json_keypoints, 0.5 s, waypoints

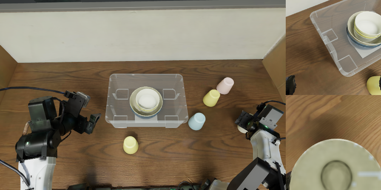R 289 -497 121, 46 -41 -79, -61 -79 6, 77. L 290 214 287, 67 -38 -64, -49 -87 0, 93. Camera 21 20 883, 49 -2 -87, -3 -100 1
{"right": {"points": [234.0, -448.8, 216.0, 318.0, -459.2, 118.2, 259.2, -535.7, 123.6]}, "left": {"points": [209.6, 259.2, 363.6, 262.1, 164.6, 287.0, 317.5, 262.6, 286.6]}}

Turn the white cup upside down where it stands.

{"right": {"points": [261.0, -460.2, 213.5, 305.9, -456.5, 93.0, 277.0, -541.7, 115.2]}, "left": {"points": [209.8, 259.2, 363.5, 262.4, 164.6, 287.0, 317.7, 262.7, 286.6]}}
